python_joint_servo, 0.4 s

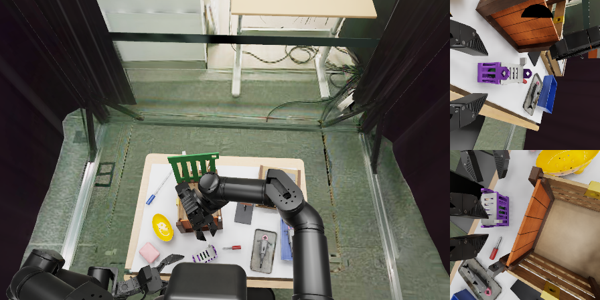R joints -86 -6 110 -81 -175 43 -72, 290 35 160, -23 -15 -96, 51 -86 2, 27. L joints -56 66 -141 -102 30 -40 24, 183 121 61, 43 -77 -47, -87 -49 1, 66. Camera 65 -44 1292, 47 2 -88, 4 -100 0
right.servo_j([-1.508, -0.110, 1.914, -1.418, -3.052, 0.745, -1.265])
right.gripper.move(0.027)
left.servo_j([-0.970, 1.146, -2.468, -1.784, 0.523, -0.690, 0.422])
left.gripper.move(0.066)

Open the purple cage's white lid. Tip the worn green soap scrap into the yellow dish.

right.servo_j([-1.409, -0.087, 1.866, -1.338, -2.988, 0.778, -1.287])
right.gripper.move(0.028)
